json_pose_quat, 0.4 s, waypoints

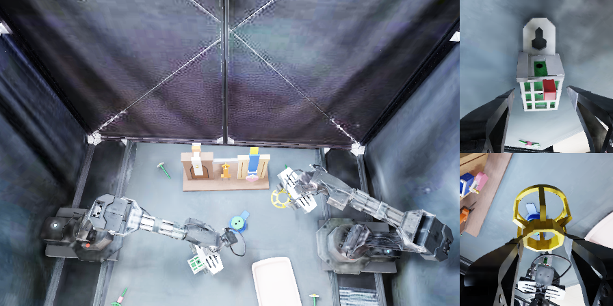R 116 -215 218, 6 27 -96, -77 -60 -22, 43. L -82 68 47, -14 23 -96, -83 -56 -1, 61. Camera -240 -37 1267, 44 1 -90, 4 -100 1
{"right": {"position": [0.116, -0.215, 0.218], "rotation": [0.139, -0.895, 0.423, 0.030], "gripper": 0.043}, "left": {"position": [-0.082, 0.068, 0.047], "rotation": [0.069, -0.874, 0.466, 0.116], "gripper": 0.061}}

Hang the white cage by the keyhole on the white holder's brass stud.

{"right": {"gripper": 0.000}, "left": {"position": [-0.087, 0.076, 0.021], "rotation": [0.062, -0.874, 0.467, 0.118], "gripper": 0.062}}
